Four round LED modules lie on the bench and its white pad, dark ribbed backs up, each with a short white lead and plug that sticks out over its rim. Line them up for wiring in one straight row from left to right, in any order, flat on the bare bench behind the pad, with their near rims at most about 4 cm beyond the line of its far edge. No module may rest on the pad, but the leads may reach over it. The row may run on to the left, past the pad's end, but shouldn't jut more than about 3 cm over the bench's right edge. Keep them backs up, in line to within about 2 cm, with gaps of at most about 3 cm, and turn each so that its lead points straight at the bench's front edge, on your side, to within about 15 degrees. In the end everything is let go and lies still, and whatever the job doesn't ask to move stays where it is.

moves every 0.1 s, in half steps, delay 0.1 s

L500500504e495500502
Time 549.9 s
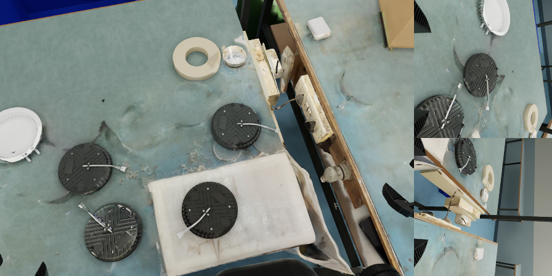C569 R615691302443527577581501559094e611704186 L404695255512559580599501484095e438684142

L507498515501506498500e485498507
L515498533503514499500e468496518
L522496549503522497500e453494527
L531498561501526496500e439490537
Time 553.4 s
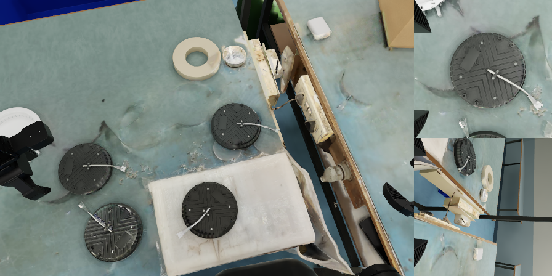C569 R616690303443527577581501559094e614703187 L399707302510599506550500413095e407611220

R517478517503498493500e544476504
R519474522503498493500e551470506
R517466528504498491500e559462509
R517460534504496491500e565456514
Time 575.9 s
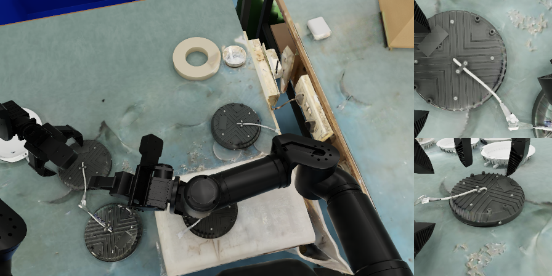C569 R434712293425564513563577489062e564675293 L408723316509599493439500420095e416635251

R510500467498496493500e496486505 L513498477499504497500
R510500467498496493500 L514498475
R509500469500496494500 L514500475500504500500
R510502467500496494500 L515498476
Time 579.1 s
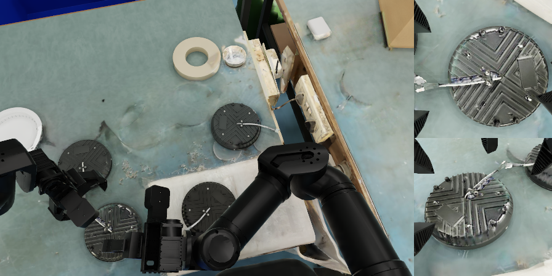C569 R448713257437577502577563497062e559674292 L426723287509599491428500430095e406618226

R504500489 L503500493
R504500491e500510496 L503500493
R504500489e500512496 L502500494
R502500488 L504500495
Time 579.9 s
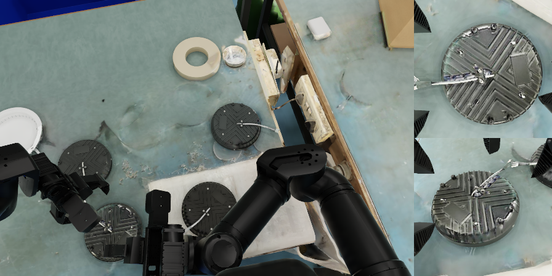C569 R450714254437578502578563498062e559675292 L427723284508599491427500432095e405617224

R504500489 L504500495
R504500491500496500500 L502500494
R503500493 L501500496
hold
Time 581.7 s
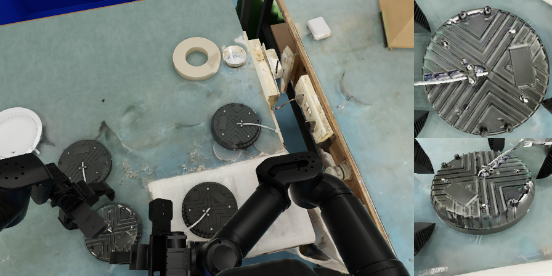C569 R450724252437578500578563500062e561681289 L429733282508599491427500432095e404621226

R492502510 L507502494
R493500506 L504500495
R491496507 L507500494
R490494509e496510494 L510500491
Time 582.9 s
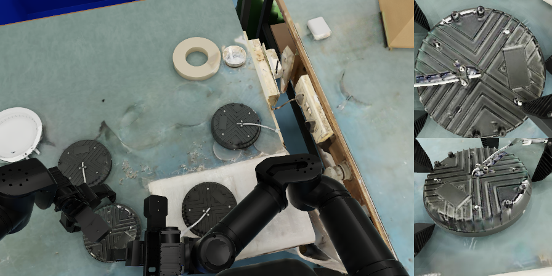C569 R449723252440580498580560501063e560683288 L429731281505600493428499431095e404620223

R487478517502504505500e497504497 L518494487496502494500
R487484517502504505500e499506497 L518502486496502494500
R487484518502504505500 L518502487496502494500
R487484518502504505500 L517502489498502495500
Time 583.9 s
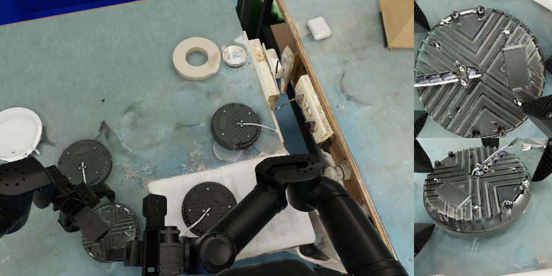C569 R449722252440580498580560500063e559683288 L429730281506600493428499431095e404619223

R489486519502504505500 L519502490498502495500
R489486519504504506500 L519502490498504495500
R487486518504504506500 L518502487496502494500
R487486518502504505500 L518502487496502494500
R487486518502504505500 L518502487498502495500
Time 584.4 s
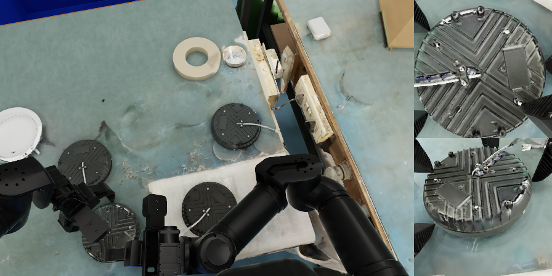C569 R449722252440580498580560500063e559683288 L429730281506600493428499431095e404619222

R487486518502504505500 L519502490498504495500
R489486519502504505500 L519502490498504495500
R489486519502504505500 L518502487496502494500
R487484518504504506500 L518502487496502494500
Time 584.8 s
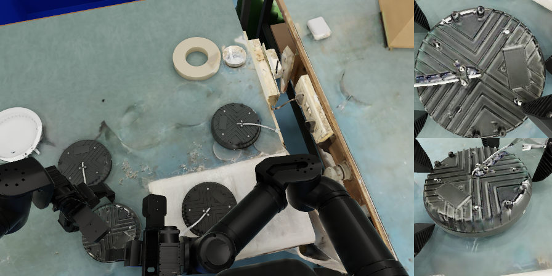C569 R449722252440580498580560501063e559683288 L429730281506600493428499431095e404619222

R487484518504504506500 L517502489497502497500
R487486518502504505500 L517502489497502497500
R487486518502504505500 L519502488498504495500
R487484518502504505500 L519500488496504494500
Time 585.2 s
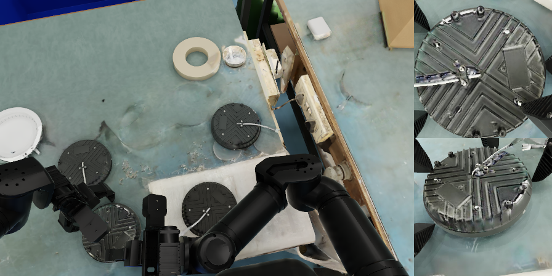C569 R449722252440580498580560500063e559683288 L429730281506600493428499431095e404619222

R487484518502504505500 L518500487496502494500
R493484529504506501500 L514496490498492495500
R500482539504508495500 L514492492498482495500
R500478545503510497500 L513490494498476495500
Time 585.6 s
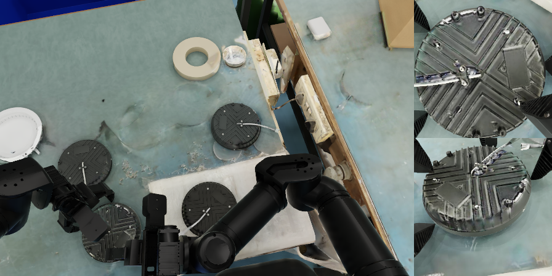C569 R450721254443582499582557500063e560682289 L429729281507600493433499426095e404619221

R498476544503508503500 L511490493498478495500
R499476542502508505500 L515490493498478495500
R500474539502506505500 L515490493498478495500
R499476538502506505500 L517494494500480496500
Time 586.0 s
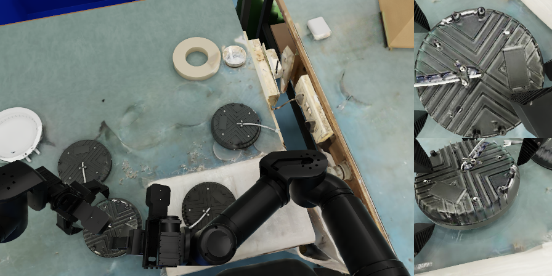C569 R452720260444583501583556496064e562680290 L427727281508600494447499415095e403618218

R498480540502504505500 L519498494500480496500
R499484538502504505500 L519498494498480495500
R498484540502504507500 L520498497498480493500
R496484539502502507500 L520500499500482494500
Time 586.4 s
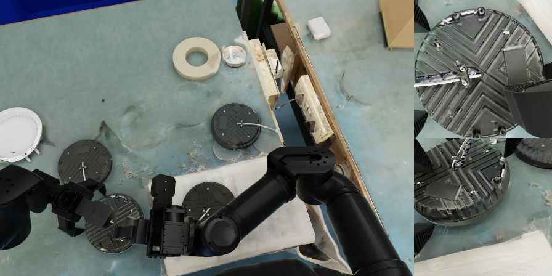C569 R454720266444583502583556495064e566680292 L427727281509600495461499408095e403618216

R496484539502502507500 L520500499500482496500
R496484539504502506500 L522498500500482496500
R494484538504500506500 L523498500500482496500
R495484537502500507500 L523498500500482496500
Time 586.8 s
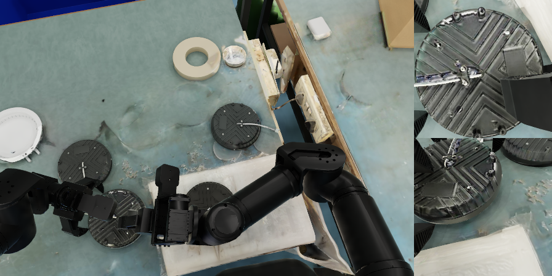C569 R456720272444583502583556495064e570679293 L428727282509600497476499403095e403617215

R495482537502498507500 L523498502500482496500
R493482536502498507500 L525496503500482496500
R493482536502498505500 L524496505501484496500
R492484531502498505500 L525496503501486496500
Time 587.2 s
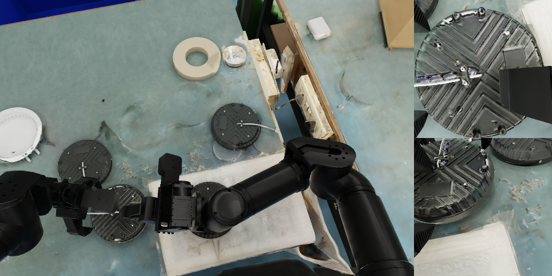C569 R458720278444583501583556497064e574678294 L429727282510600498491499400095e403617215

R492482533502498507500 L525494503500484496500
R492482533502498507500 L526494504500484496500
R494484534502496507500 L528496506501484496500
R493484529502496507500 L526498504501484496500
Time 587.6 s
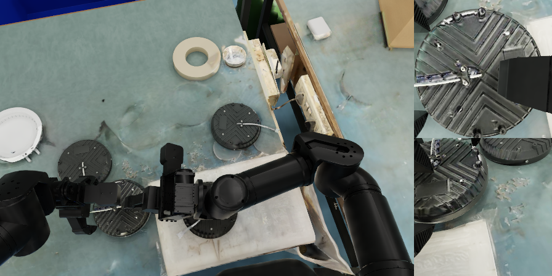C569 R459720284444583500583556498064e577676295 L430727283510600500505500400095e403617216

R493484529502496505500 L526496504501484496500
R493484529502496505500 L526496504500484496500
R492484531502496507500 L528496506500484496500
R492484531500498506500 L528496506501484496500
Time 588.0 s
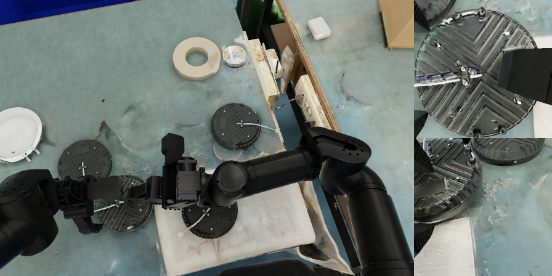C569 R460720290444583499583556501064e579674296 L431727284510599502520500402095e403617217

R491484529500496504500 L529496507501482496500
R491484529502496505500 L529496507501482496500
R489484528502496507500 L529496507501484496500
R490486526500496506500 L529496507501482496500
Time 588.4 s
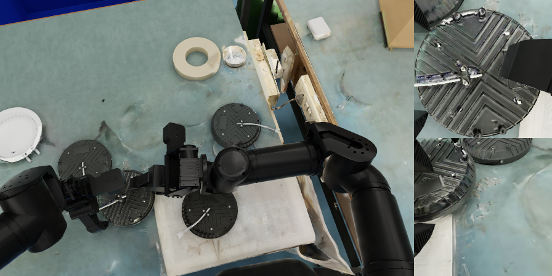C569 R461720296444583498583556503064e581672297 L433727285509599504535500406095e404617219

R490486526500496506500 L531496508501482496500
R491486524500494504500 L531494509501484496500
R489486524500494504500e493504497 L530494511500482496500
R488484527500496506500e493508497 L529494513501480496500
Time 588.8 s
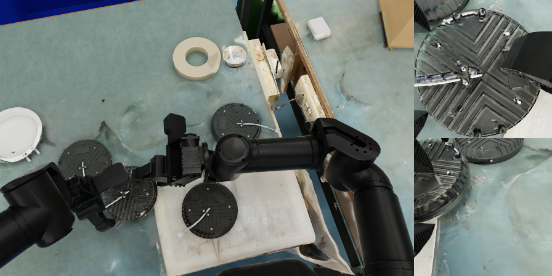C569 R462720302444583497582557506064e581671297 L436727286509599505550500413095e405617222

R487486523498496506500 L529496513501482496500
R487488523499494504500 L529496513501482496500
R485486522500494504500 L529494513501480496500
R485486522500494504500 L529494515501480498500
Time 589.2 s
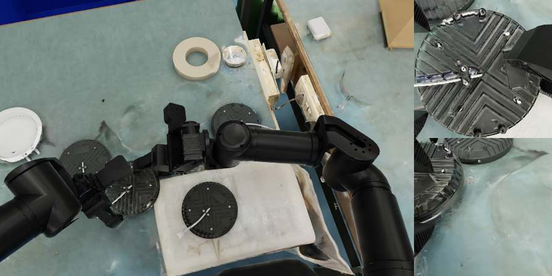C569 R462720309444582495582557508064e580671297 L439727287508599507563500422095e406617225

R486486520500494504500 L528494517503480499500
R485486522499494504500e482502497 L527494519503482497500
R486488520499494504500e482504497 L527496519501482496500
R488490521498496506500 L528496523501484498500
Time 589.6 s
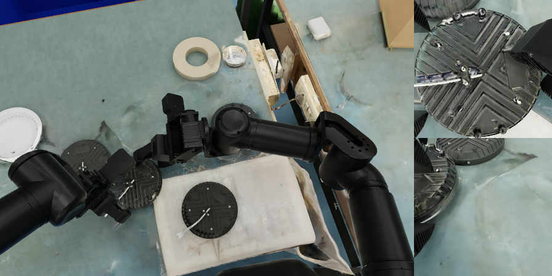C569 R461720315444582493582557510064e578670297 L443727289507599508574500433095e408616230

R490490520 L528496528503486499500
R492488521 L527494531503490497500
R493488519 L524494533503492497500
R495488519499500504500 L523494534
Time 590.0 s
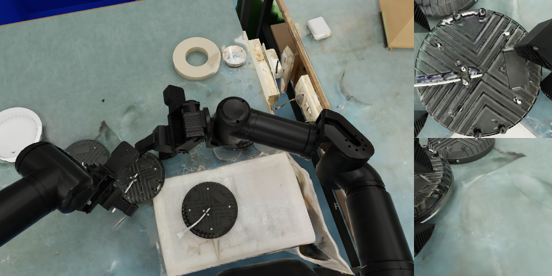C569 R462720320443582493581557511064e576669298 L446727292506599508580500440095e411615234

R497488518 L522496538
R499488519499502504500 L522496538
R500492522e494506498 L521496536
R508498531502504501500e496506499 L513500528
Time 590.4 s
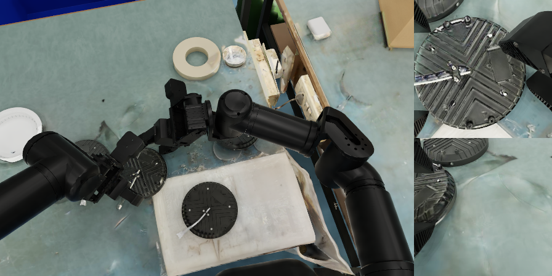C569 R463718324441581493580559510062e575668298 L449726298507599509580499440095e415615239

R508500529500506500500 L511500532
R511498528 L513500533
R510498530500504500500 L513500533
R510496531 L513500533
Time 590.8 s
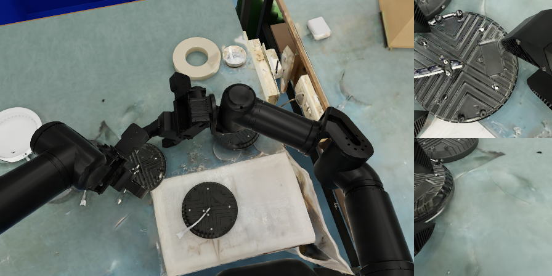C569 R465719330442581494581559507062e575668298 L452726303507599509580499440095e418614243

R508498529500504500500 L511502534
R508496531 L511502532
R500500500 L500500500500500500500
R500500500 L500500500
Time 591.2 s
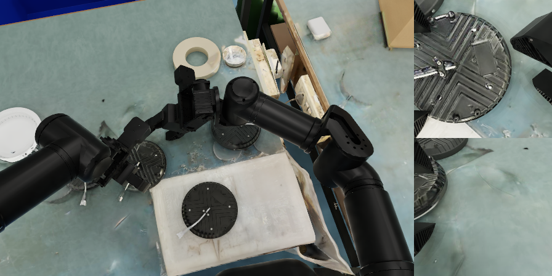C569 R466718334441581496581559505062e575667298 L452725306507599508580499440095e420614245

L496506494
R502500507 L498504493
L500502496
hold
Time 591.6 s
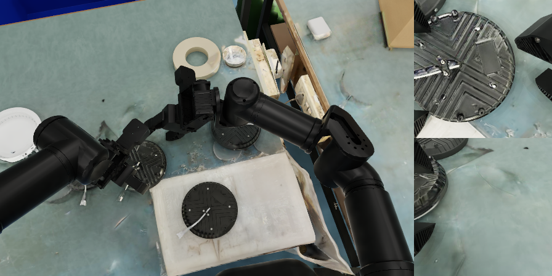C569 R467719334441581495581559506062e575667298 L452726305507599508580499440095e419614245

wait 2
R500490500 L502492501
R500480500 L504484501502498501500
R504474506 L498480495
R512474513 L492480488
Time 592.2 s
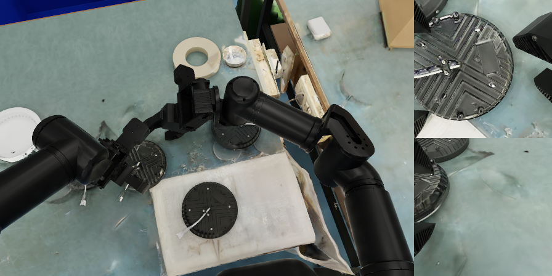C569 R466716334441581495581559506062e575666298 L452724305507599509580500440095e419613243

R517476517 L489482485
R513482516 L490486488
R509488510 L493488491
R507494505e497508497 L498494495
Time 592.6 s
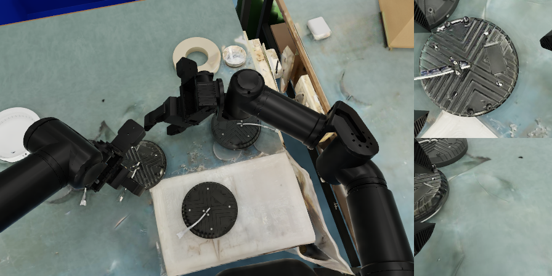C569 R468712336441581495581559506062e576665299 L450721302507599509580500440095e417612241

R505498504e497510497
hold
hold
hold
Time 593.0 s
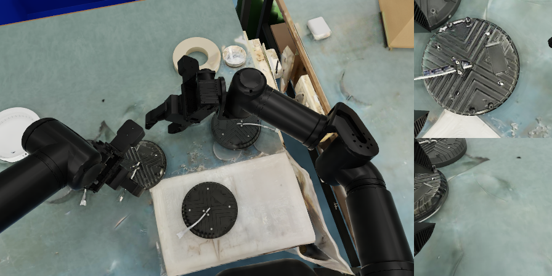C569 R469712337441581495581559506062e576666299 L450720302507599509580500440095e417611240

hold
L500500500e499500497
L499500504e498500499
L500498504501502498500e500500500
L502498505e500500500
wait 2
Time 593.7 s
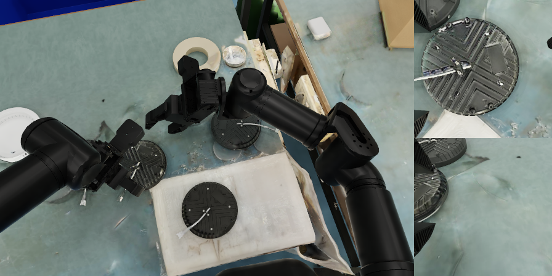C569 R469712337441581495581559506062e576666299 L450720302508599509580499440095e417611240

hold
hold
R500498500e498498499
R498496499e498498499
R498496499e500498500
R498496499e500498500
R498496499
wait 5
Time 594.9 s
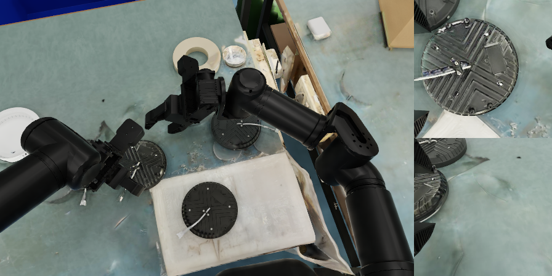C569 R469711336441581496581559506062e576666299 L450720303508599509580499440095e417611240

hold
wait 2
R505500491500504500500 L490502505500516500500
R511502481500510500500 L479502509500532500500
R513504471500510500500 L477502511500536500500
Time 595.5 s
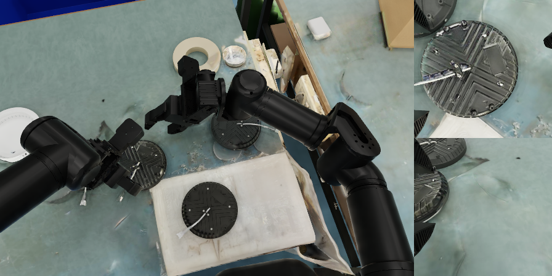C569 R470711335441581498581559503062e578667298 L447720304509599509572500431095e416612240

R510502467500508500500 L479502509500536500500
R508498469500508500500 L479504509499534502500
R507500471502510501500e524532488 L481504510499534502500
R505500470502508501500e520534486 L482502513500534500500
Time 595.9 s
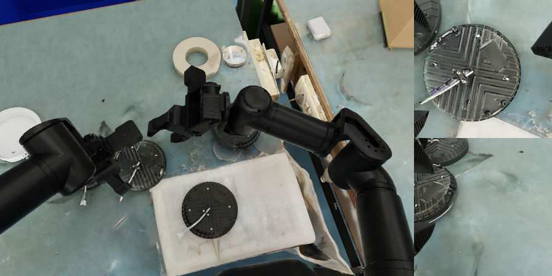C569 R472711330442581503581558497062e585671297 L444720307510599507551500414095e415613239

R504500467499508502500 L482500513498532499500
R502498484 L486500508498516499500
R502500484500504500500 L488502508500514500500
R502502484500506500500 L488504510499522502500
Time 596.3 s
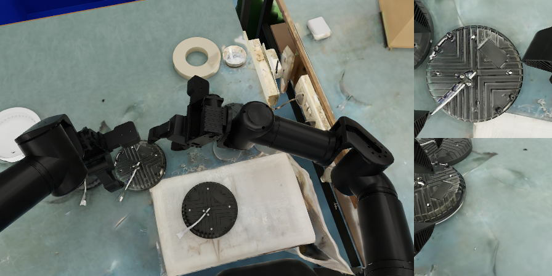C569 R472711325442581505581558493062e588675295 L442720310512599505535500406095e415613239

R501502481 L489504507499520502500
R501502485500504500500 L491504507500518500500
R500502487500506500500 L493504508500518500500
R500502483 L491506507499516502500
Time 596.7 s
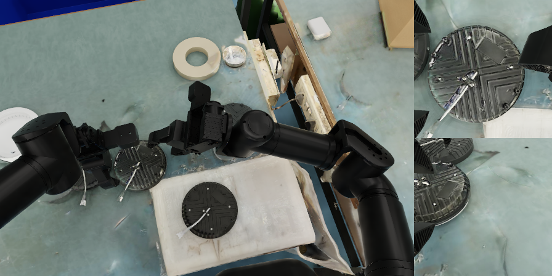C569 R472711321442581507580559491062e588677294 L440720312512599503521501402095e415614239

R500504487500502500500 L492506504499512502500
R501504492500504500500 L494506504498510499500
R502504490 L494506504498512499500
R500502487500504500500 L493506506499512502500
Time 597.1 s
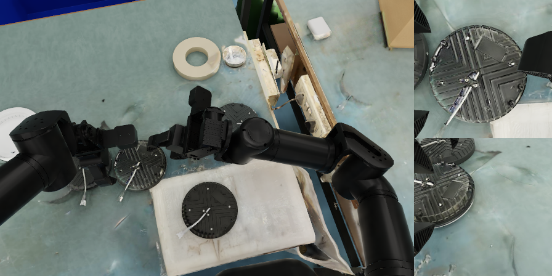C569 R472712319442581508580559489062e589678294 L439721313513599502512500401095e415615240

R499502491 L496504505499510502500
R500504489 L497504503500510500500
R500504494 L496504500500506500500
R500502494500502500500 L496504500498504499500
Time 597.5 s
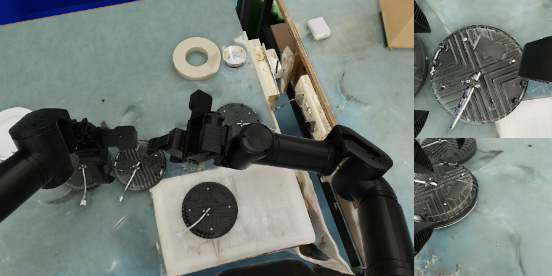C569 R471712317442581508580559488062e589679293 L439721314512599501505501400095e415616241

R500502496 L495504502498506499500
R498502493 L497504503499508502500
R498504493500502500500 L499504504499508502500
R498504493 L499502502500508500500
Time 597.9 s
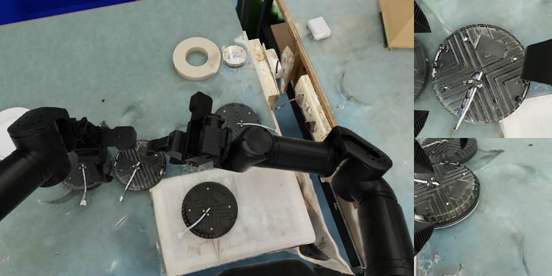C569 R471712316442581510580559486062e589680293 L439721315512599500499500400095e415617242

R497504490500502500500 L497502503500506500500
R497502490 L497502503500506500500
R497502490 L497504503500506500500
R498502493
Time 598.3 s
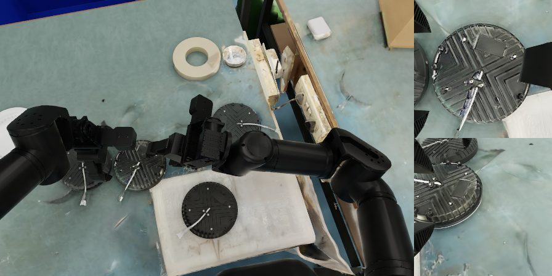C569 R471712315442581510579559486062e589681293 L438722316513599500495500400095e415618243

R500502496501502498500 L499504502499504502500
R498502495 L499506502499506502500
R496500494 L499508502
L500504500
